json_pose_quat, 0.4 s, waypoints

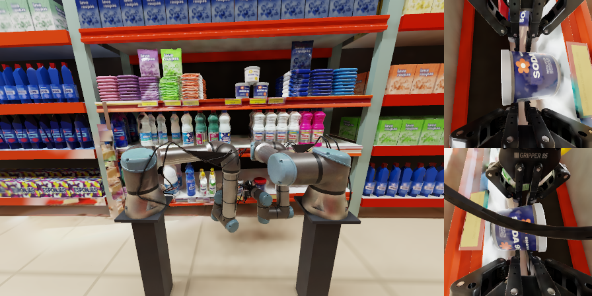R 589 -109 -329, 92 33 -19, 21 -3 98, 16. L 604 9 -324, 96 -20 -22, -21 4 -98, 15. Camera -559 14 277, 97 4 -25, 4 -100 -2
{"right": {"position": [0.589, -0.109, -0.329], "rotation": [0.340, 0.476, 0.608, 0.537], "gripper": 0.016}, "left": {"position": [0.604, 0.009, -0.324], "rotation": [0.395, -0.493, 0.604, -0.486], "gripper": 0.015}}

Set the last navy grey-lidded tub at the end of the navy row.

{"right": {"position": [0.540, -0.126, -0.260], "rotation": [0.340, 0.472, 0.608, 0.540], "gripper": 0.015}, "left": {"position": [0.554, -0.014, -0.256], "rotation": [0.392, -0.492, 0.603, -0.491]}}
